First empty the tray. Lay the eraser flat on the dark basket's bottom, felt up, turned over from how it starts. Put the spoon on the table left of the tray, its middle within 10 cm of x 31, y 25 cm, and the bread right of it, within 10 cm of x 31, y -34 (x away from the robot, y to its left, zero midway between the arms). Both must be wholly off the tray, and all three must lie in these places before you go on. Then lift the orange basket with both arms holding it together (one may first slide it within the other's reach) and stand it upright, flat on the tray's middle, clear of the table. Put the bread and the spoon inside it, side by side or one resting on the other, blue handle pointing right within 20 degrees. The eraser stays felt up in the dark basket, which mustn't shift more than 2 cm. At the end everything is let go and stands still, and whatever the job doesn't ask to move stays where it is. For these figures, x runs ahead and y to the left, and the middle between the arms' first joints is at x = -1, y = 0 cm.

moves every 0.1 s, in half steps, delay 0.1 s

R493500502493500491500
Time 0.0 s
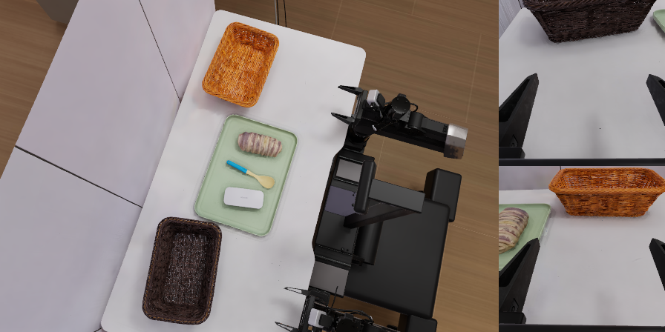C577 R576784372405501530531502595094 L529791213405514529530506595094

R487500501487498482500
R470500501477498464500
R457502501469496450500
R439502503467498441500
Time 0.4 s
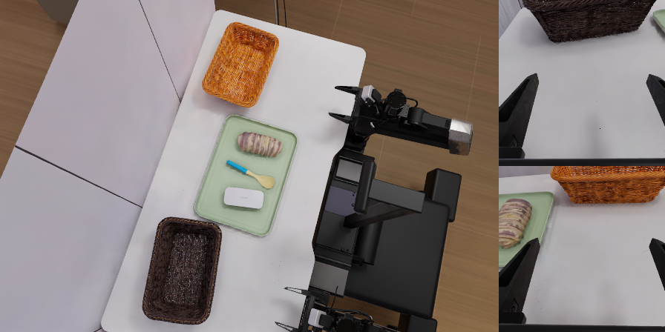C577 R573784372406518528530509595094 L529791213405514529530506595094

R426504494468494437500
R403508481472492432500
R382510456476480431500
R375520451484488434500
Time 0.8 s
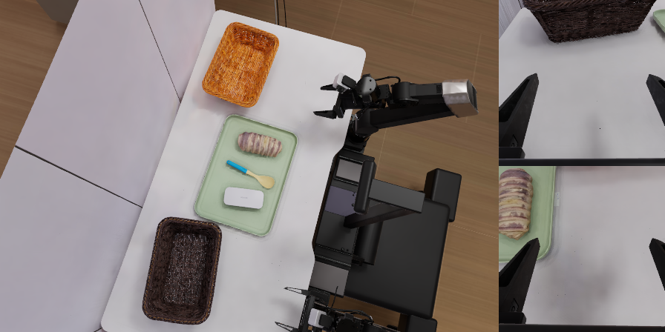C577 R560784371420557518532517593094 L529791213405514529530506595094

R367528438490488436500
R374540421498484444500
R383548412504484450500
R403554406507484458500
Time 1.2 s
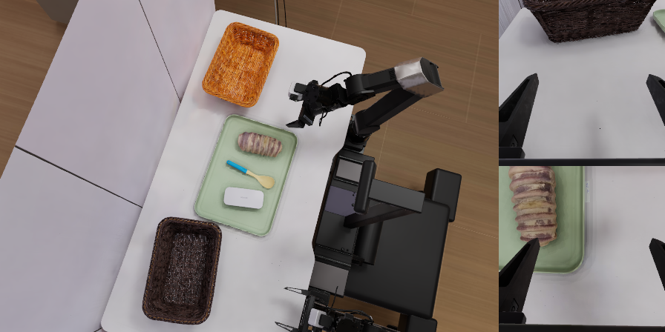C577 R538787359444582508531512594094 L529791213405514529530506595094

R417552407509486465500
R438542426507488475500
R455534443507490481500
R479518471503496491500
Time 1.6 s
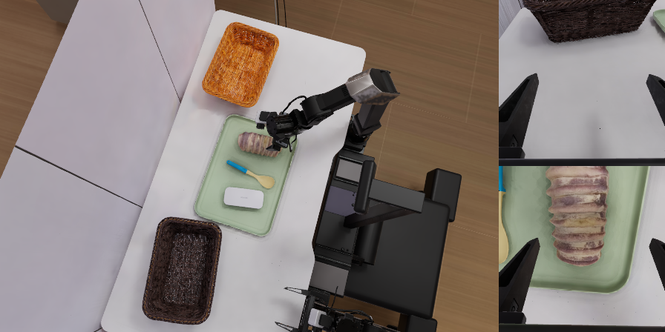C577 R524795344462592508524502597094 L529791213405514529530506595094

R488506487
hold
R498496499
R501496498
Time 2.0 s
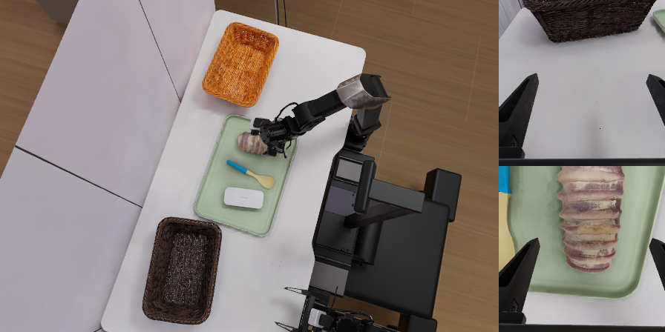C577 R522797341464593508524500597094 L529791213405514529530506595094

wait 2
R494514500
R487532501
R483554504
R482570508
R486562510
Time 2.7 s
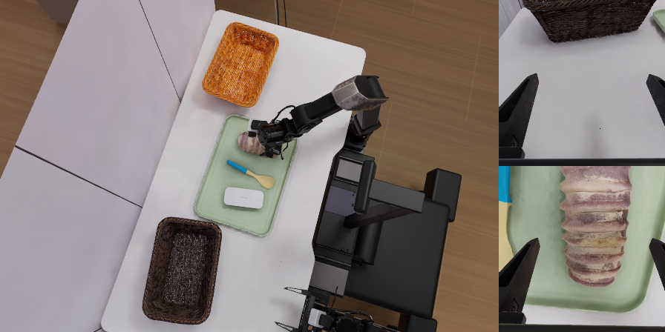C577 R519802341462592508523501597094 L529791213405514529530506595094

R491548507
R492536505
R492532505
R496522505501500498460
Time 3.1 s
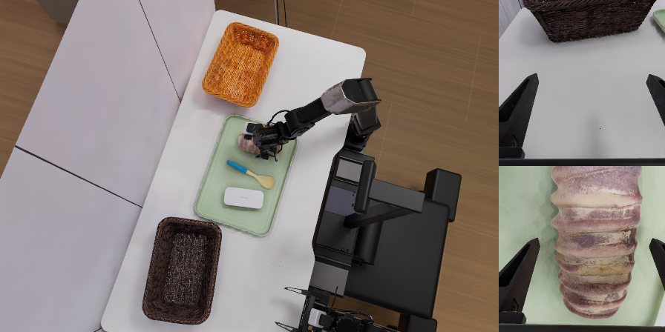C577 R516810342462592508523501597094 L529791213405514529530506595094

R501514503501500498460
R501506503501500498469
R501504503501500498487
R501504503501500498487
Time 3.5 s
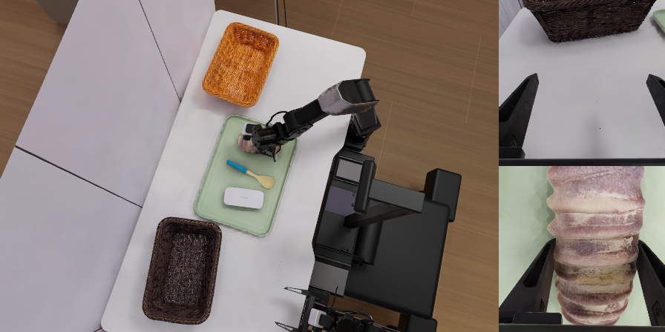C577 R516812342463592509523500597063 L529791213405514529530506595094

R501504503501500498487
R502490505
R502474507
R503450510
R499430508
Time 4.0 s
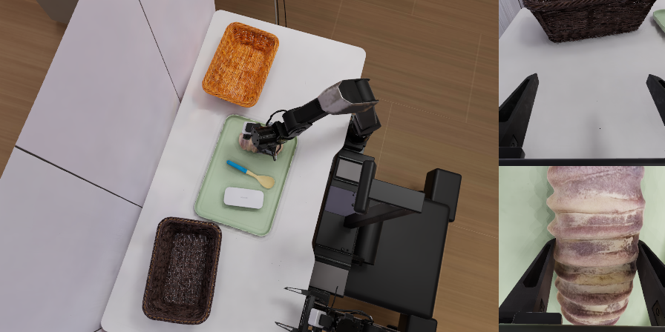C577 R517811343466593510523498597063 L529791213405514529530506595094

R497428507498500506490
R495440507498500506490
R499466504
R497482501
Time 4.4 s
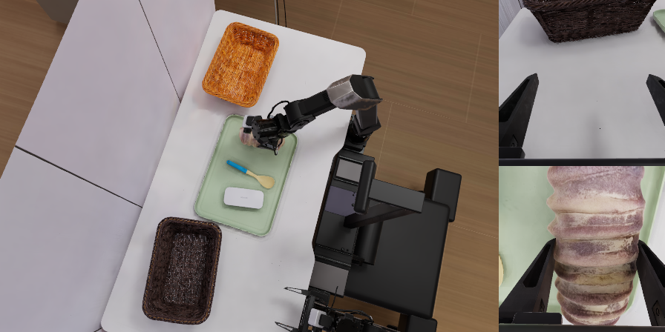C577 R517801345465593509523499597063 L529791213405514529530506595094

R498492499
R498492499
R498492499
R498492499
R500494500
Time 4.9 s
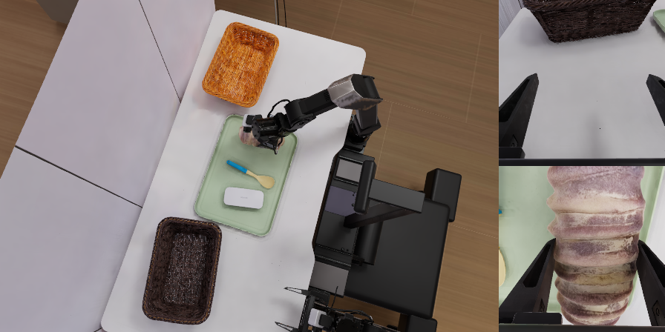C577 R517800345465593509523499597063 L529791213405514529530506595094

R500496500
hold
hold
hold
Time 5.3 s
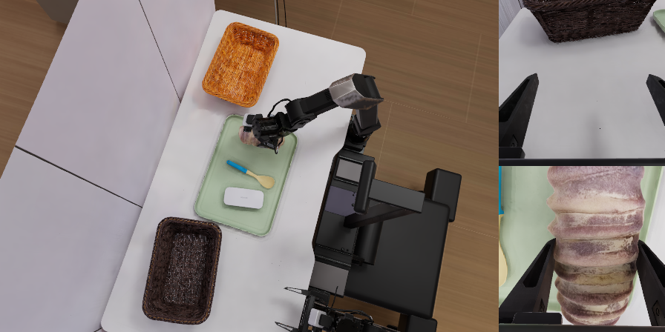C577 R517799345464593509523499597063 L529791213405514529530506595094

R514500514
R527498529
R554496556 L490486505502500488460
R571494573 L481472510505500476460
R587492586 L456450526507500453460
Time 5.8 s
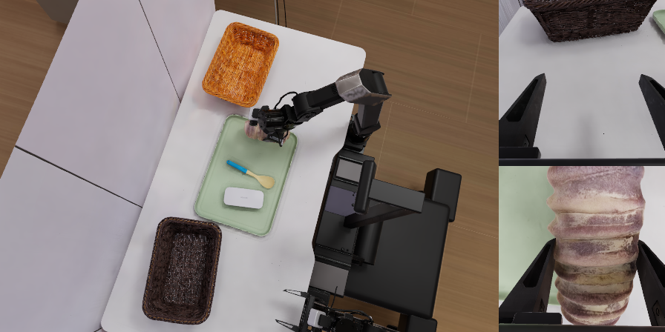C577 R523799352465593509522499598063 L529789214406516529530504595071

R591490589 L434438539509500437475
R587502586 L408446553505496429488
R551504551 L425468553501500445500
R550512549 L413470591498512444500
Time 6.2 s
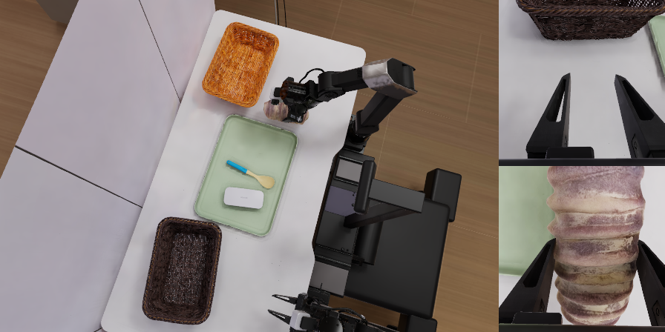C577 R539799368465593509523499597063 L520778217412538528526489596037

R546536547 L407482623492516446500
R555560553 L397490628487508448500
R538560531 L404510650484510451500
R526552521 L409524665482510457500
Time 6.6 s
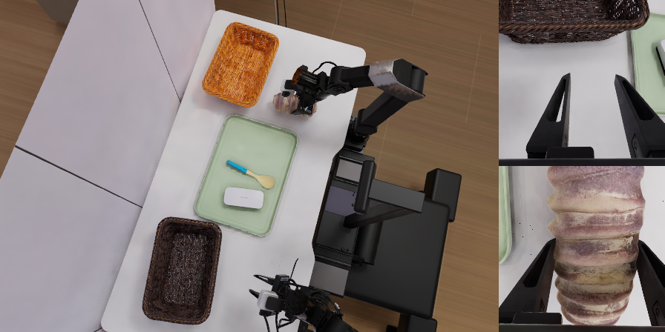C577 R547806377464593509522500597063 L507771233426558533528482594037

R512540509 L428542676480512463500
R507536503 L443556682478514466500
R504524500499500497526 L467568680478514473500
R503514499499500497526 L484576673478514479500
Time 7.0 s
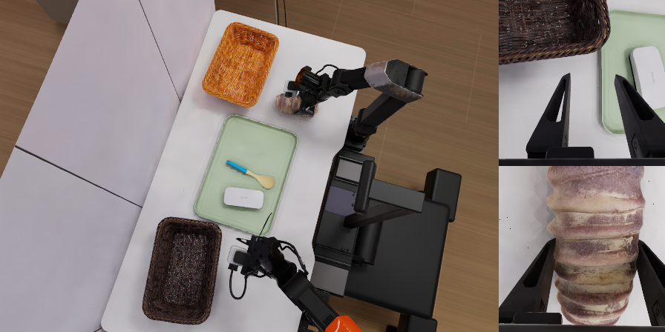C577 R549813379463592509523500597066 L496773259439572532530483594037

R503506499499500497519 L511582660478514483500
R502506501 L527582645479512488500
R507488498 L543580638481514493500
R511472498 L550580634483514494500
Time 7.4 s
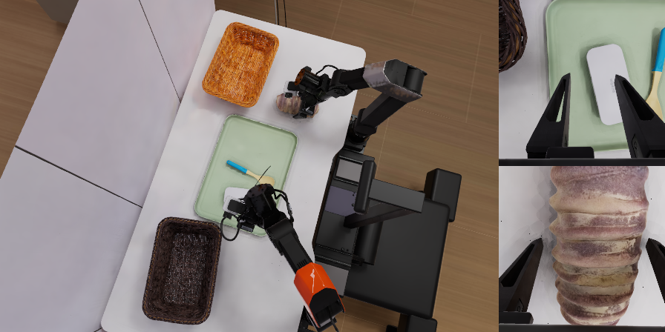C577 R550813379464593509523500597088 L497783287447580528535490593037

R512442496 L556578623485514494500
R514420497 L557580617484514496500
R511426498 L549568591485512499500
R509440499502500507500 L540560570488508498500
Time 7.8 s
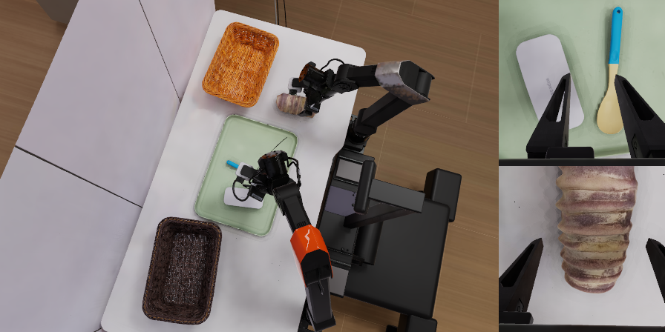C577 R553804378466594508523500597088 L507793309450582527542496591037

R504468500 L521540536492504499500
R500484500 L509522516
R500496500 L501508503
hold
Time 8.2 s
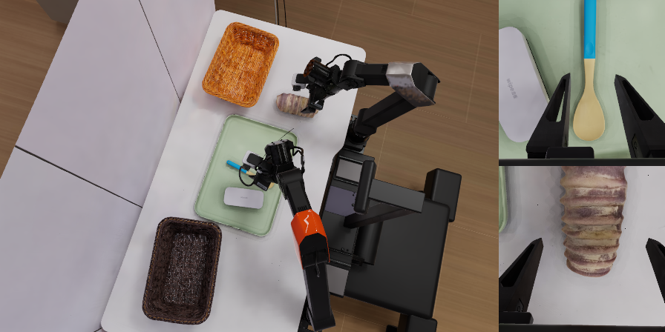C577 R554798378464593509523500597088 L510799316451584524544500590037

hold
L493516506
L486532510
L476552508
L469566508
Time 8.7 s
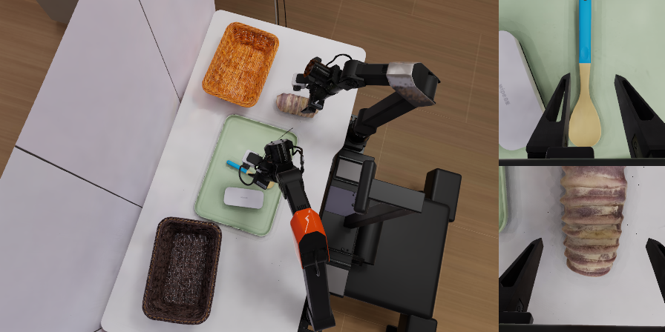C577 R554798378464593508523500597088 L509802318451583526545498589037

L471560504
L478548502
L482536504
L483532504
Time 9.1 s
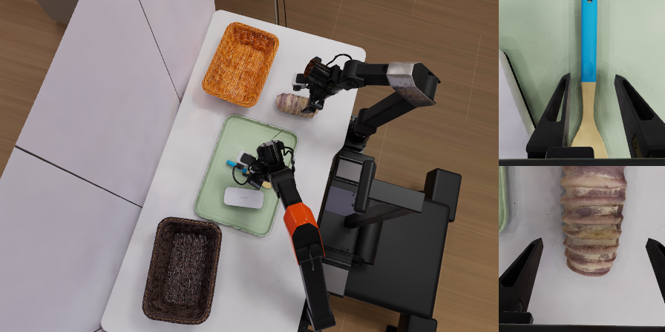C577 R554798378463593508523500597088 L505811319451583525544499590037

L489522502499502497463
L494514498499502497463
L495506496498500499477
L495502496498498499488
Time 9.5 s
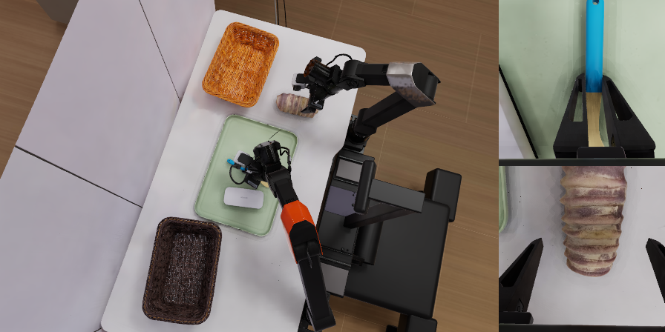C577 R554798378463593508523500597088 L504814320451583526545499589013

L497502497498500499488
L497504497500500500488
L498488493
L500472489
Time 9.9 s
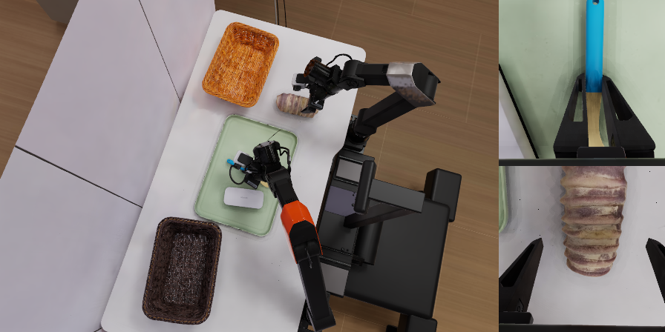C577 R554798378463593508523500597088 L503814320451583526545499589013

L504450484
L504428484
L505428487
L503438491
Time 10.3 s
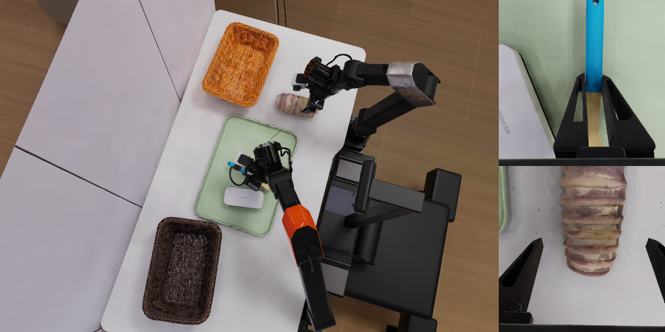C577 R554798378463593508523500597088 L504807316452585524545501589013

L504464495
L502482501
L503492503
L504496501
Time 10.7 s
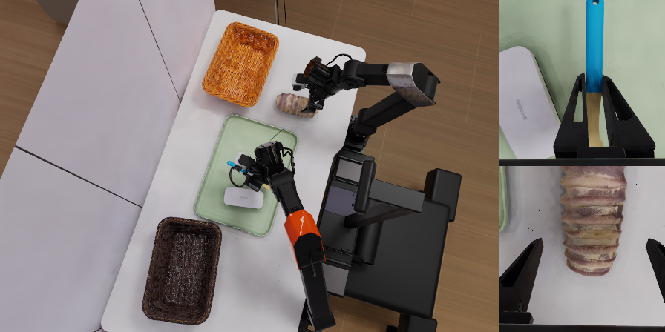C577 R554798378463593508523500597088 L504801315452584525545499589013

L502496501
L502496501
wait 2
L501498481
L499498461500502500490
L501494423500506500490
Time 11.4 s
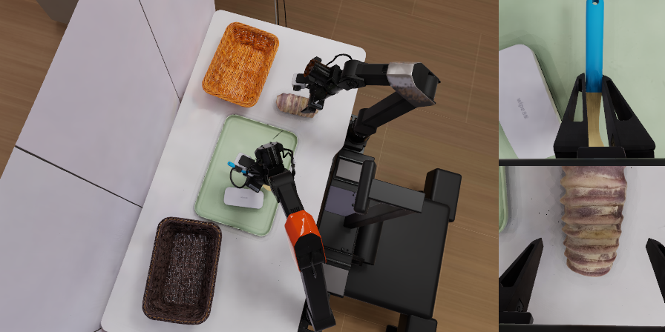C577 R554798378463593508523500597088 L505802314452584525546500589013

L495486398502506501490
L496478375504506501490
L495470370506506502490
L497470364506506502490
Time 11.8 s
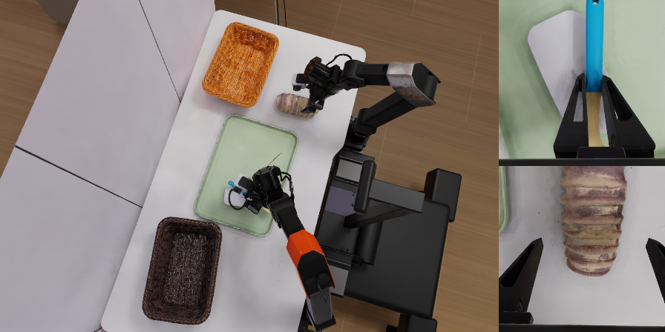C577 R554798378463593508523500597088 L505803295454585526551501586013

L496472366507506503490
L496474366507504503490
L496478366505504504490
R492496482 L496488375505504504490
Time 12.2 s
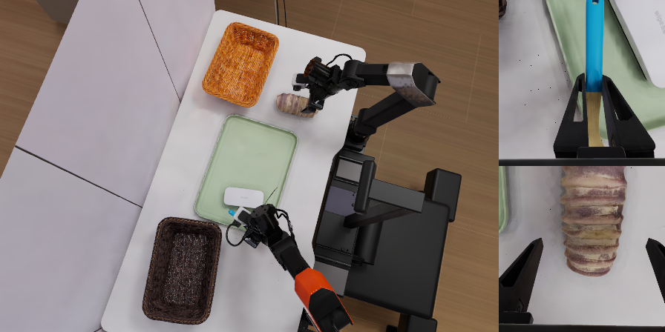C577 R554798378463593508523500597088 L505802271457585529557501582013

R484490464 L495500381505502504490
R468484432502494501500 L496526402505498504490
R459480410501492503500 L496546419503496503490
R451482392501488503500 L499552446
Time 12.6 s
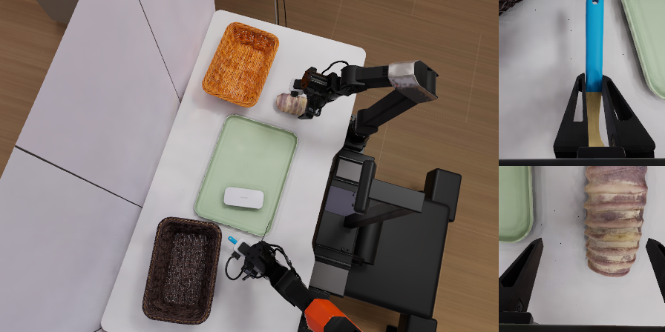C577 R550795369462592509524501597088 L504805251456584533560500580013

R448486387502490501500 L501548462
R446492382500490500500 L500538483
R445496379503490499500 L501534492
R446502382503492499500 L501522496499500497532
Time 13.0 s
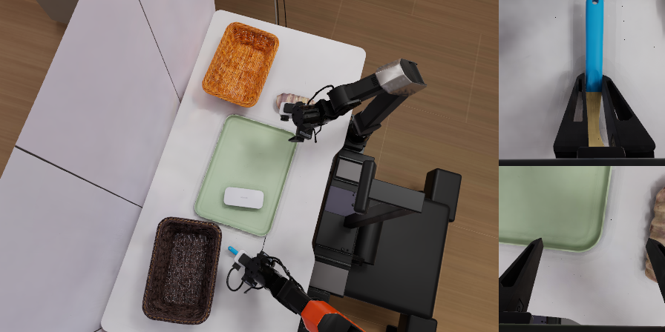C577 R541791348459591507521502598088 L504813245455583533559500581013

R445508379503492499500 L501512496499500497532
R444514381504492500500 L499504497500500500525
R445520379504492501500 L498502499500500500506
R447526380502494501500 L506488496
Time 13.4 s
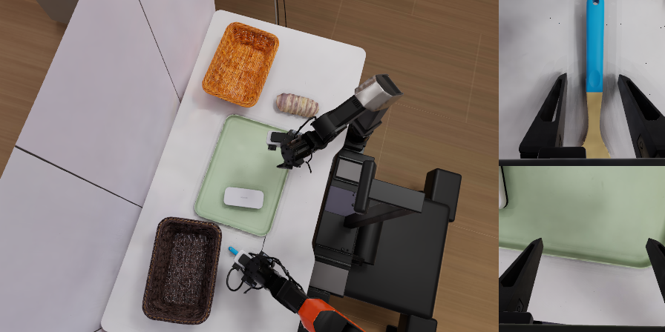C577 R530790325457590506517502599088 L504814245456583533559500581044

R447530380503494499500 L512472492
R449534385504494500500 L518444485
R451538390504496501500 L521422484
R464536414 L516424487504500506500
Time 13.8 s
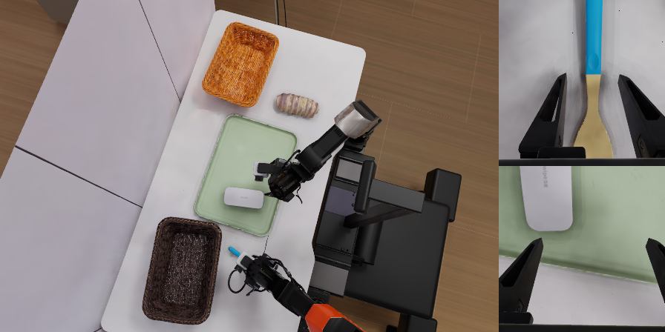C577 R520793304455589505514502599088 L508810242459586531559500581044

R472532436503496499500 L512436490504500506500
R487522467 L507464494
R495514485 L501482498
R501508496 L500494500
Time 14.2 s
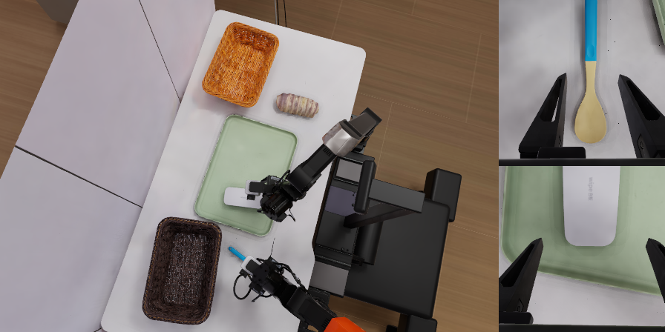C577 R516797294455589504512501599088 L510800241457584532559500581044

R501504496
R501502496
R501502496
R501504498
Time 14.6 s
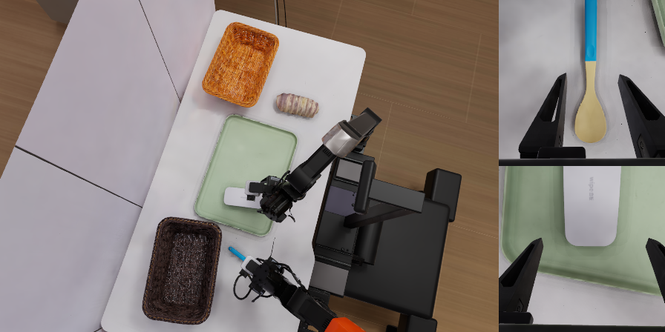C577 R516797294455589505512501599088 L510800241457584532559500581044

R501504498
hold
hold
hold
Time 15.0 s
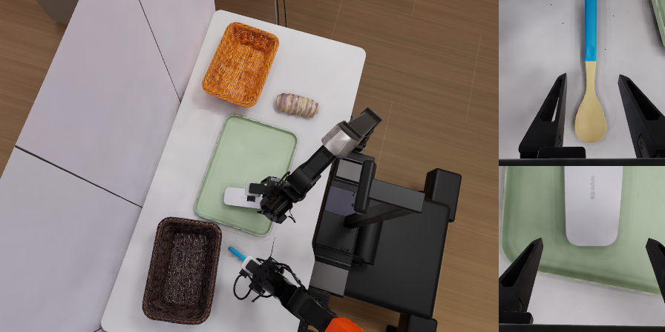C577 R516798293455589505512501599088 L510800241457584532559500581044

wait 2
R493516502
R484532503
R478552507
R472562511
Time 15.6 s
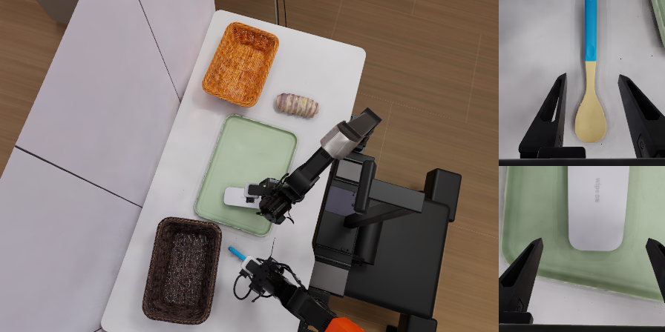C577 R514801293454589504512501599088 L510800241457584532559500581044

R477556511
R484542509
R485532505
R485530505
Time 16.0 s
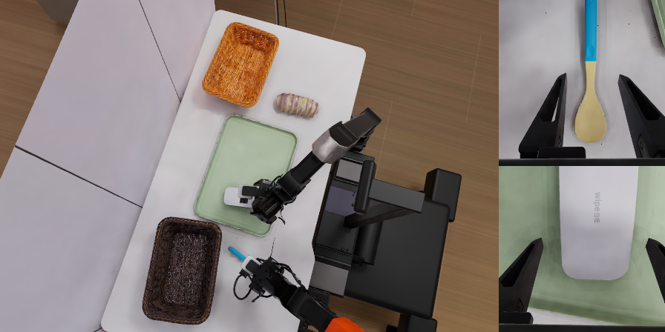C577 R510809294454589505512500599088 L510800241457584532559500581044

R492520505501502498460
R498512506501502498460
R499504504500500500470
R499502504500500500486
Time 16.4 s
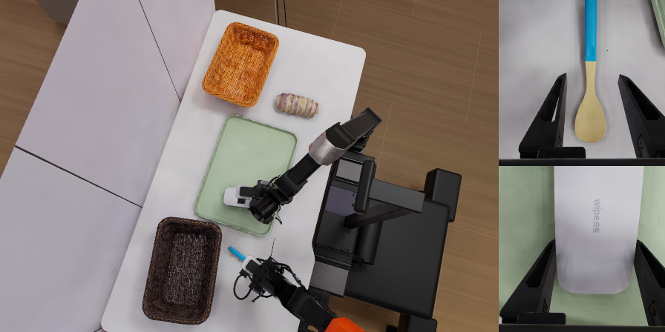C577 R509812294455589506512500599060 L510800241457584532559500581044

R499502504500500500486
R499502504500500500486
R498478506493502502490 L494492515512496496540
R495456507486502503490 L490484533524492492540
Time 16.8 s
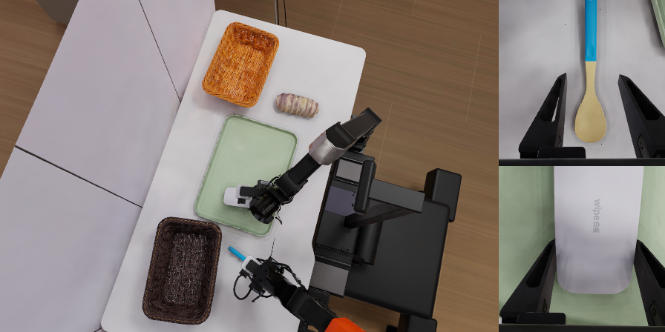C577 R509812294455589505512501599060 L510800241457584533559498581051

R489424513464506510490 L477470556539486487531
R481398516446510518490 L470462574551482483511
R475394527436512523490 L466456586556480480500
R475406527433512524490 L467458588559482479500
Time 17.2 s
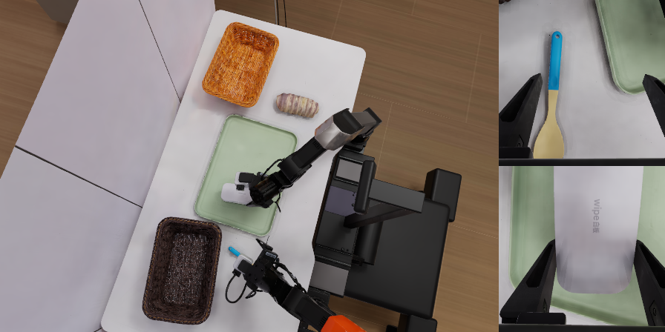C577 R506802295450585484515527595060 L507792253460574554549467581087

R478420530434512522490 L468458591559482479500
R480428531434512522490 L468460593559482479500
R480428531434512522490 L471464594560484477500
R481428529434512522490 L473466595560484477500
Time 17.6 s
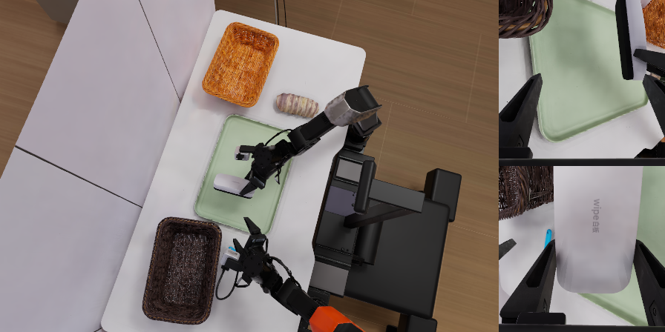C577 R501788300437562453516569570060 L499781271459550576530428563087

R479430528436512523490 L474470593557486479500
R479434528436512523490 L475472595557486479500
R479438526439510520490 L474476593555484478500
R482444525442510519490 L476482593553486477500
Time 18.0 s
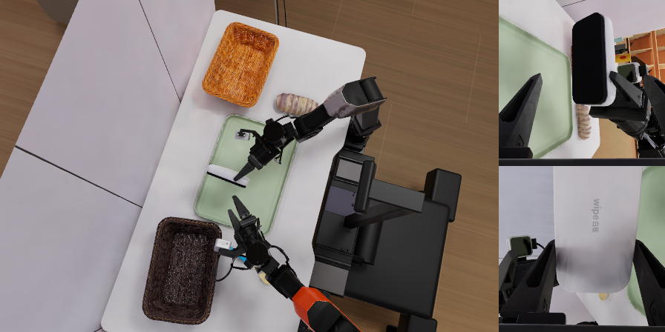C577 R496775305426527438509595529060 L493769287453518586512404527087

R484458520456508516490 L482494577540490483500
R489478513471504510490 L488502562528494487500
R493490506485502505490 L493512536512498492500
R497496501 L500512517
